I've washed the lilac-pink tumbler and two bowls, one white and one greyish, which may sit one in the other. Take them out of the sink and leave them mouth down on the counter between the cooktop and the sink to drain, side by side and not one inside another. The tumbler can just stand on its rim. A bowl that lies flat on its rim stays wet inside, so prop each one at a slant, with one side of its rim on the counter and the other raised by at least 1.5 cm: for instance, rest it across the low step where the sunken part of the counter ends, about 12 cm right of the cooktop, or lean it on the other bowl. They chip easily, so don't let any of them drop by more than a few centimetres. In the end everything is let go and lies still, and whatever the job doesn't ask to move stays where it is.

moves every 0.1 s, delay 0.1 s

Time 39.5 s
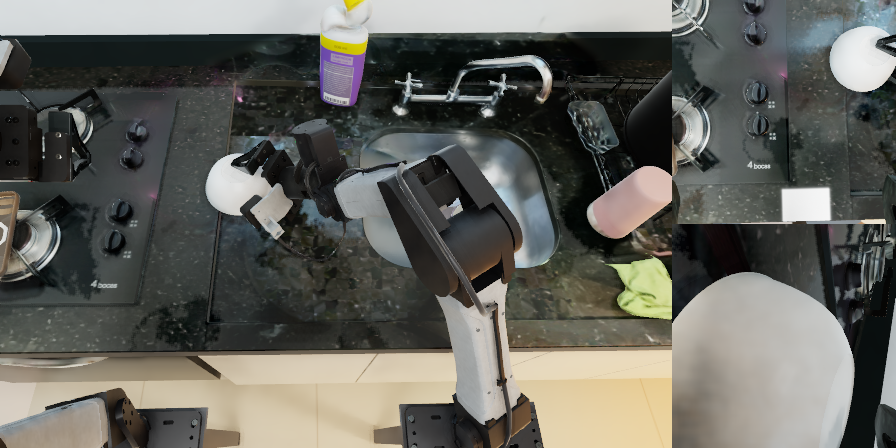C562 R468669364421553530453416526097 L423602328502588547600496502098

R506488504505501496500
R509487502504501497500
R512487499504501498500
R517485494503501499500
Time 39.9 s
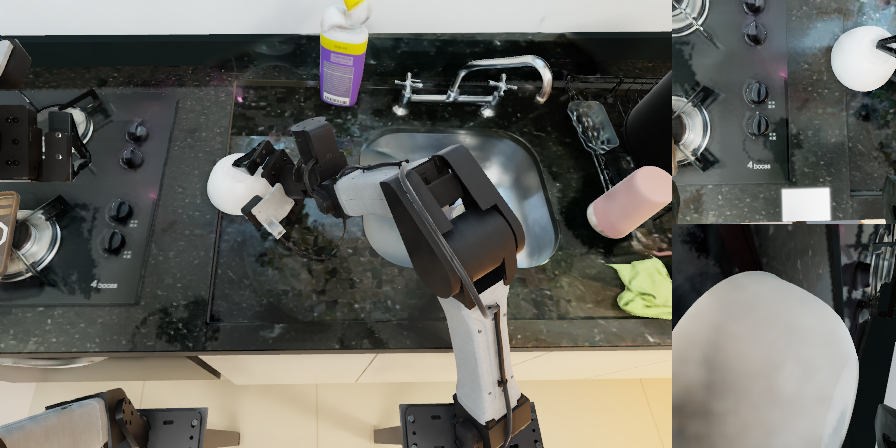C562 R469669364423556531449417525097 L423602328502588547600496502098

R522483493
R518483496503501501500
R518470495503500501500
R519459490503499501500
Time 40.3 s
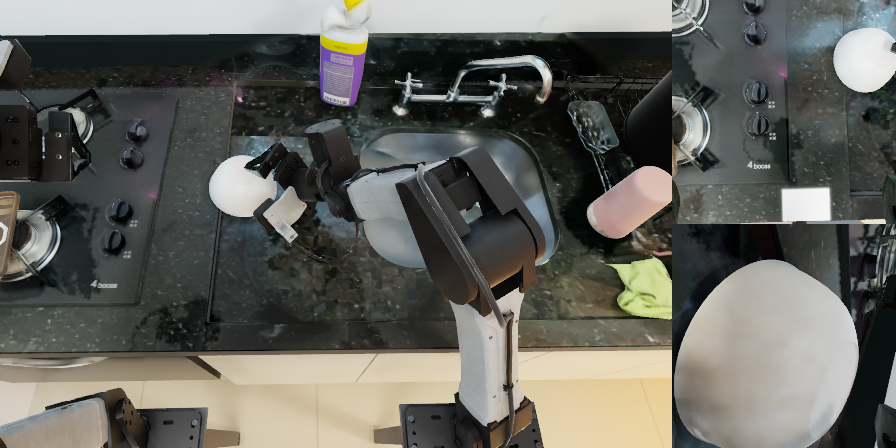C562 R475668363425558532448418525097 L423602328502588547600496502098

R514462492503498502500
R506471496504498503500
R501488495501497502500
R501496494
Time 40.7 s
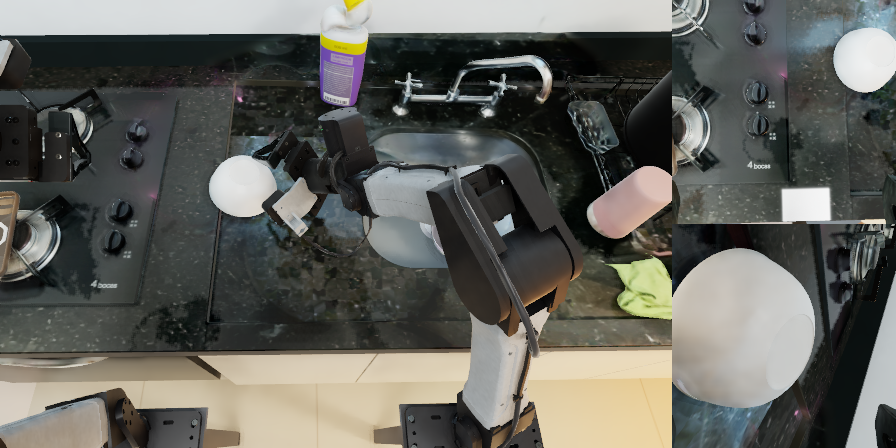C562 R479659362425556534449417523097 L423602328502588547600496502098

R501495494
R501495495
R501495496
R500494498
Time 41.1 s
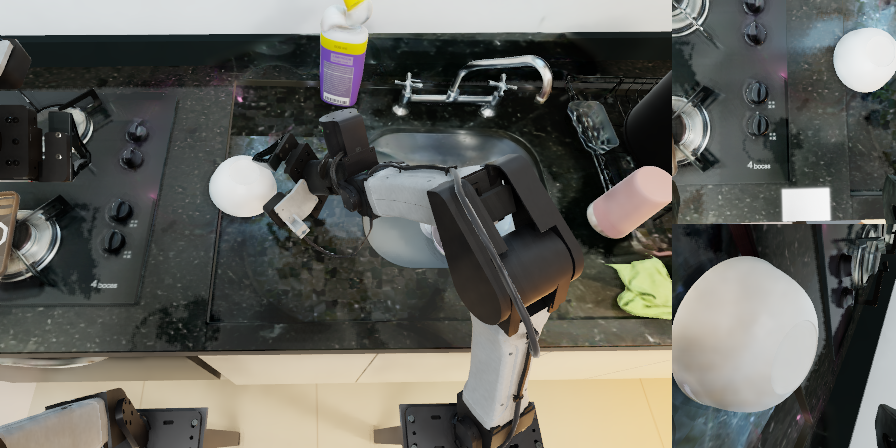C562 R480660361424556533449417523097 L423602328502588547600496502098

R500494499
R500497500
hold
hold
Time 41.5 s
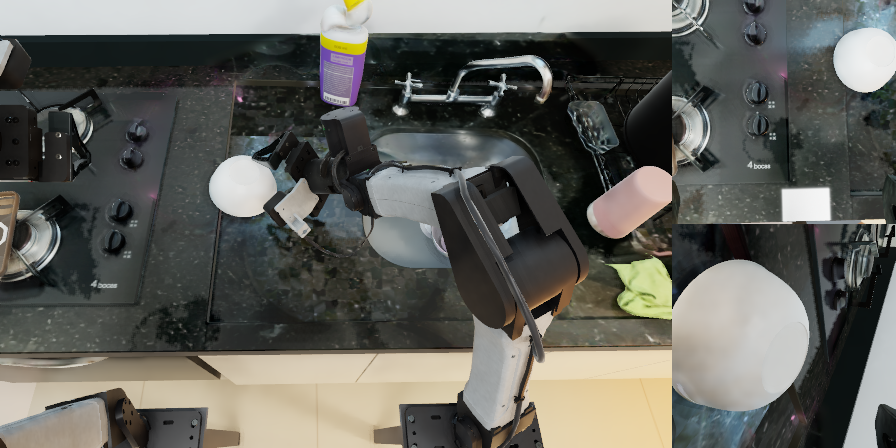C562 R479658361423555532450417522097 L423602328502588547600496502098

hold
R510498499497508503500
R519495497494514506500
R527494498491521508500
R531494502490524509500
